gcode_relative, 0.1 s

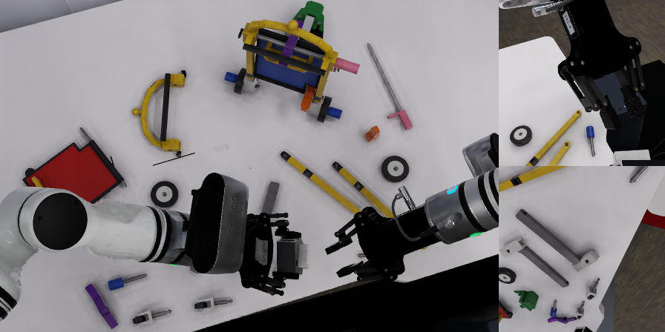R 217 -88 201, -4 72 -69, -97 -19 -15, 26. L 241 -21 191, -21 -69 -69, -94 34 -5, 46. Camera 163 50 978, 25 -7 -97, -27 -96 0

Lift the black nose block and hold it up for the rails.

T1 G91 G1 X3.7 Y4.8 Z15.9 A3.3 B-6.3 C6.0 S27.1
T2 G91 G1 X-0.4 Y8.9 Z20.9 A-2.2 B2.9 C-0.9 S2.3
